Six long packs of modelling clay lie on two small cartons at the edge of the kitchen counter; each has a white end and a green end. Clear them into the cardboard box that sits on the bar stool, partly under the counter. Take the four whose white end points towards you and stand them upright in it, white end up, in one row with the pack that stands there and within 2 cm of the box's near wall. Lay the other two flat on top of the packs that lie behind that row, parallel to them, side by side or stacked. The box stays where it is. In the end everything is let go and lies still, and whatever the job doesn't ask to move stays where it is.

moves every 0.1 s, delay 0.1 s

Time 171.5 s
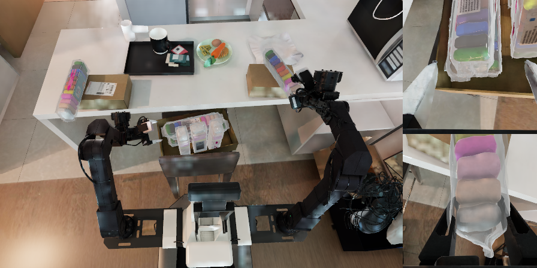C562 R590667387496564576585462537042 L445725378573551545536528411086

R481477486502478477490 L447441499498481496500
R481478486502478477490 L446442502500481498500
R481480487502477477490 L445442505501480499500
R480482488502477477490 L445443505503479499500
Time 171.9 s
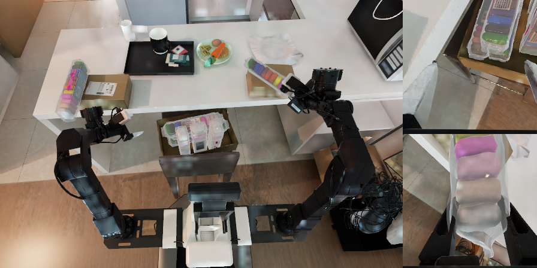C562 R583660382493564576550436559042 L425704377561550562559522423086

R481485490502478477490 L444444503503479499500
R481487491502478477490 L444445501503480499500
R481491492501479476490 L442447500503479499500
R482494493500479475490 L441449499503478499500
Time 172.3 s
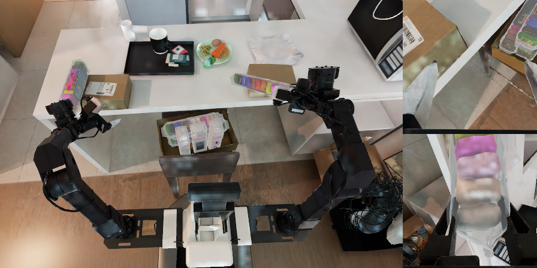C562 R576655377491565575498424565042 L400682378539547579582522447086

R482499495499479475490 L441457495500477498500
R482504498498480474490 L440463492498475496500
R481509500497480474490 L442477488495474493500
R478512502496479474490 L444487485492475491500
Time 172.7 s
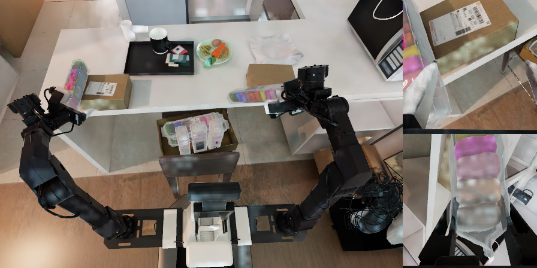C562 R571655376494568573457432559042 L380671375516548586595515474086

R476516504495478475490 L455496485492479491500
R473519507495477476490 L463501488493482492500
R470524509494477476490 L476505490494487493500
R467528509494477477490 L485504493496492495500
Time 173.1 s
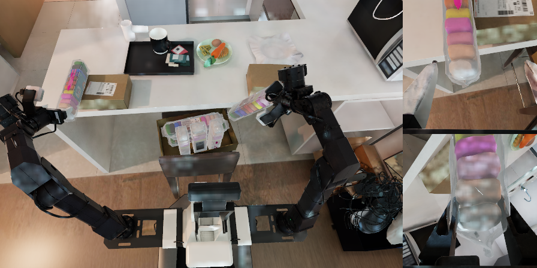C562 R559662378496573568416461538042 L365670369500556583600501499086

R464534509493475478490 L493502496498496498500
R463537509493475479490 L496501498
R464540510495478481490
R466542509495479484490
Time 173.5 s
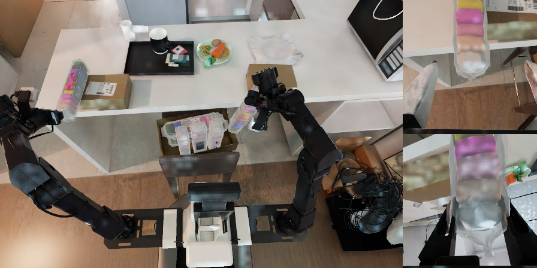C562 R547672380495577563402485511042 L364670369499557582600500501086

R471543506495483487490
R476544505495487490490
R481542505497491493490
R486541504498494495490
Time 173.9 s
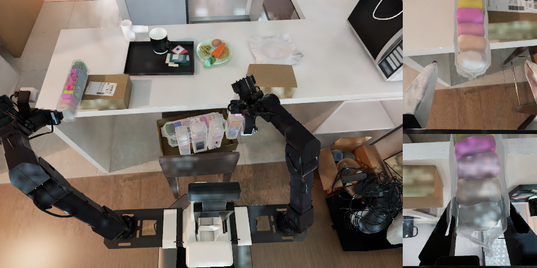C562 R537687383493580560400498491042 L364670368499557582600500502086

R494538500499497497490
R499537497
R502532495
R503530494
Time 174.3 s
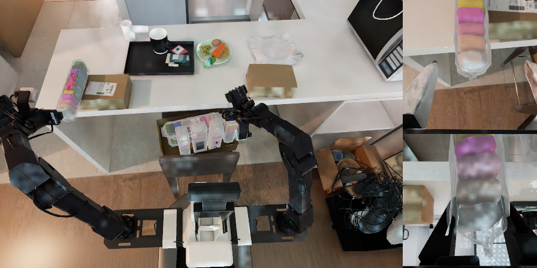C562 R535701383493580559401500488042 L364670368499557582600500502086

R501526495
R501525495
R501523496
R501523497500500499490
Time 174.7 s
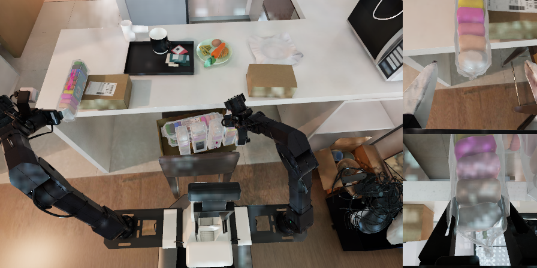C562 R535709382493580560401500488042 L364670368499557582600500502086

R501523497
R501523497
R500519498499500499490
R499514500500500500490
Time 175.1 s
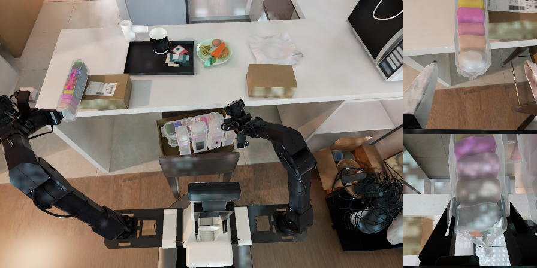C562 R535716383492579561401500488042 L364670368499557582600500502086

R499509499
R500507499
R500506498
R500506499
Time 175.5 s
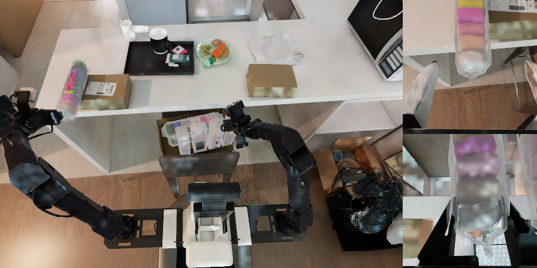C562 R535716383492578562401499488043 L364670368499557582600500502086

R500506499
R500506498
R500505498
R500504499
R501503499
R501503499
R501503499
R500503499
R501503499
R501503499
R501502499
R500502499499500499515 L499507506498500500484
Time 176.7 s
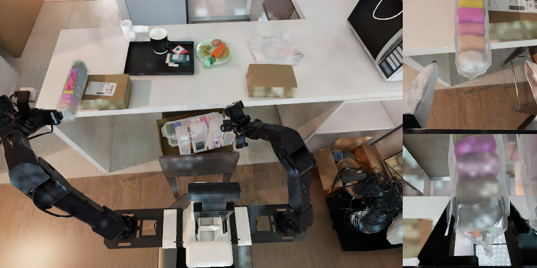C562 R535716383492578562401499488043 L364670368499557582600500502086

R500502499499500499515 L498513511495500500484
R500502500499500500512 L499524517492500500491
R500497500 L500530522490501500500
R500495500 L502532523489501499500
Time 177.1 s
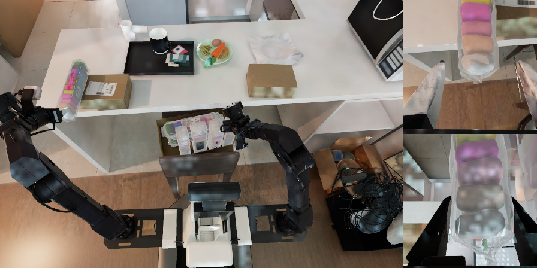C562 R535718383493579561401500488056 L362679374498566575600500503071

R500496500 L502530522489501499500
R500497500 L502523516492501500500
R500497500 L502516512495501500500
L501508506
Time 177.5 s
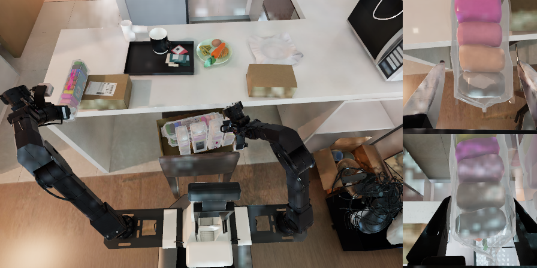C562 R535718382493579561401500488056 L362688380499574568600499502071

L501501503
hold
hold
hold
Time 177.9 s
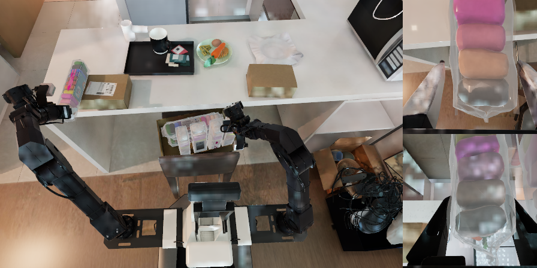C562 R535718382493579561401500488056 L362688380499574568600499502071

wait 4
L500500500500500500460
L500501501500500500460
L500501501500500501460
L500501501500500501460
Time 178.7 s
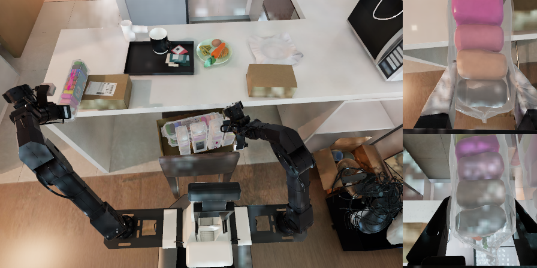C562 R535718382493579561401500488056 L362688380499574567600500502043

L501501501500500500460
L500501501500500500460
L500494499500500500460
L500488497500500500460
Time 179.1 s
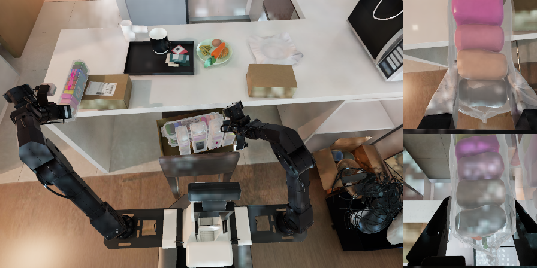C562 R535718382493579561401500488056 L363687380499575567600500502041

L500478494
L499472492
L498473495
L497477497503499501490
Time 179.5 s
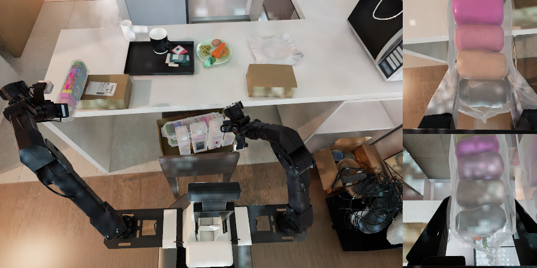C562 R535718382493579561401500488056 L363680377499576566600499502041

L498488499
L498494501
L498496501
L498495501
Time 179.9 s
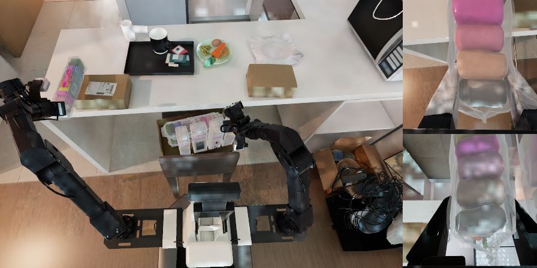C562 R535717382493579561401500488056 L363679377499576565600499502041

L498495501
L498495501
L499495501
L500496501
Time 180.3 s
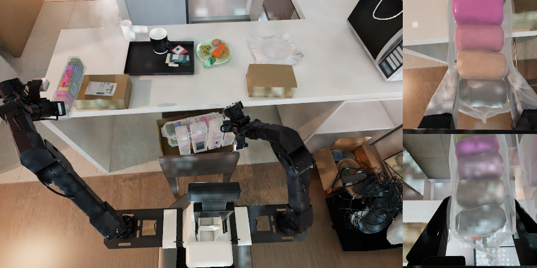C562 R535717382493579561401500488056 L363679377499575566600500503041

L500497500
hold
hold
hold
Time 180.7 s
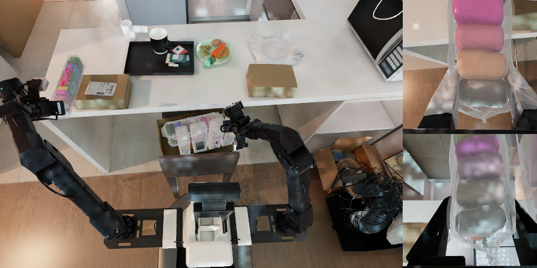C562 R535717382493579561401500488056 L363678377498574567600500503041

hold
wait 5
R500494497 L505497497499503503490
R501486494502500500500 L510494494499506506490
R500481492 L520489489498512512490
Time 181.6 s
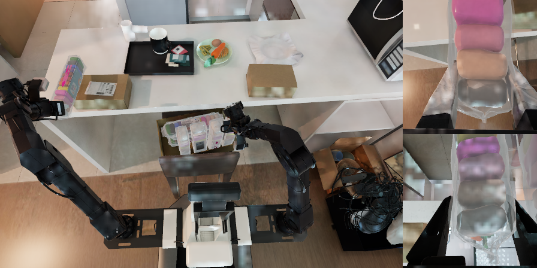C562 R535715381492578562401500488056 L365677375498575566600506497044

R499480491 L528485487497516517490
R500481489 L536481487498520521490
R501480489 L539479487499523523490
R501474489502500501500 L540479488500524524490
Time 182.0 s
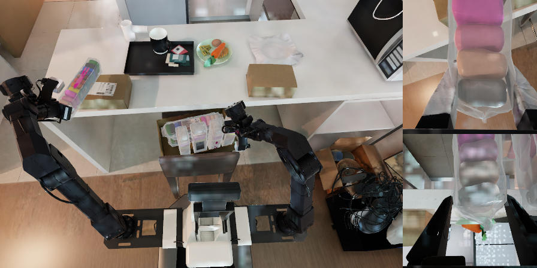C562 R536709377493579561401500488056 L376671371495577564591530471044

R503469489503501502500 L538479490500523524490
R507458485505501503500 L538480491500523524490
R510448481507502504500 L539481493501524525490
R520439476509503507500 L539484493501524525490
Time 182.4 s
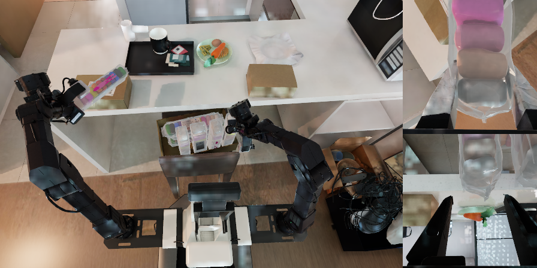C562 R539696371492576564401498490056 L390664368490574566560557444044

R527436473509503509500 L538485494501523525490
R540442473509505511500 L537489494499522526490
R549450475508506512500 L536492494498522526490
R553458477508507511500 L536497494497522526490
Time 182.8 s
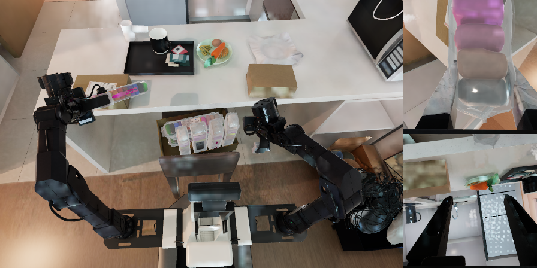C562 R552674362484567573402484494056 L404659366485571569515570430043

R552462480509508509500 L535500494496522527490
R544470484508507507500 L536503495495522527490
R537476487507507506500 L537505496495522527490
R525486492505505503500 L539509496495522527490
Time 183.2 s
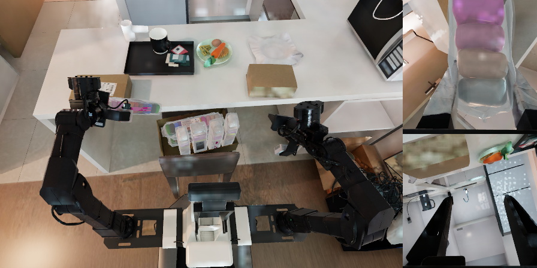C562 R569661356484557580404472500056 L417660365480569569465561429043

R517492496503504501500 L540513496494522526490
R508498499 L543518497493523525490
R503500500 L544522497493523525490
L546529498492523524490
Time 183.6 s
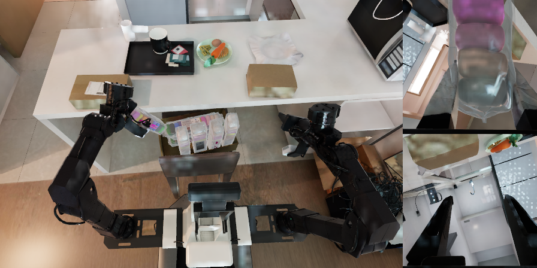C562 R573659355486555582404471503056 L433665364478568570426536443042

L547534497492522523490
L543537498493519520490
L538539499494517517490
L530540500496513514490
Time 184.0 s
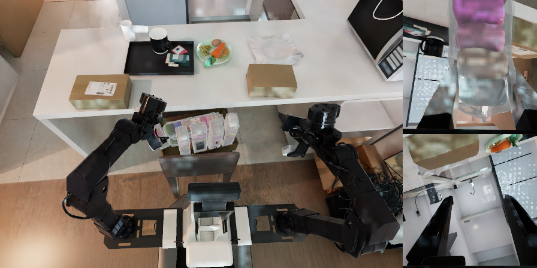C562 R573659355486555582404471503056 L451679364481568570406508467042

L525541501497509511490
L519541501498506509490
L515540503500504507490
L507538501500502505490
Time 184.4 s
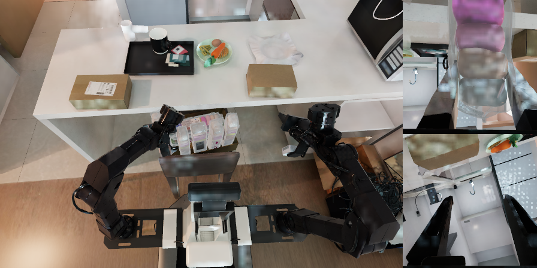C562 R573659355486555582404471503056 L459693365482567572403500475042

L501536498499501503490
L498533496
L499531496
L500529496
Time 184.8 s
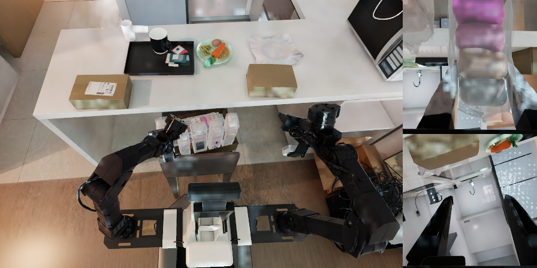C562 R573659355486555582404471503056 L460705364482567572403500476043

L499528495
L499525496500499502490
L499524496
L499522497
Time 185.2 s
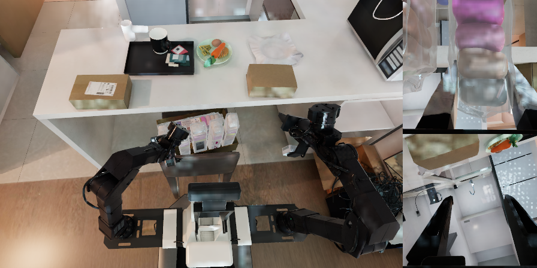C562 R573659355486555582404471503056 L460712363482567572403500476043

L498521498
L499517499500500502490
L500513499
L500508499
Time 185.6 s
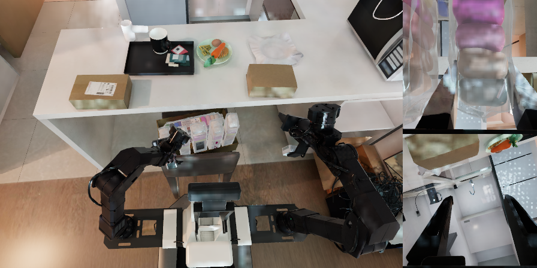C562 R573659355486555582404471503056 L461718363483566573403501476043

L499505499
L498503499
L498503499
L498503499
L498502499
